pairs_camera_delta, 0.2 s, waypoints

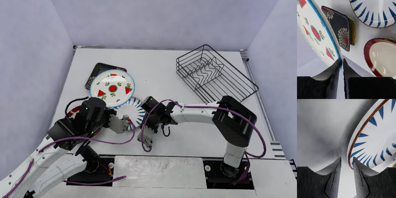R -11 101 908, -46 33 82, -83 -48 -27, 20. L -191 32 751, 25 -28 93, -22 92 34, 6. Camera 851, 0 -52 -85

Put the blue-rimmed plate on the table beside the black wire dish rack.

R: position x=-3 y=+1 z=+4 rotation rx=+0.5 ry=-0.4 rz=+0.3 grip=-5 | L: grip=-6
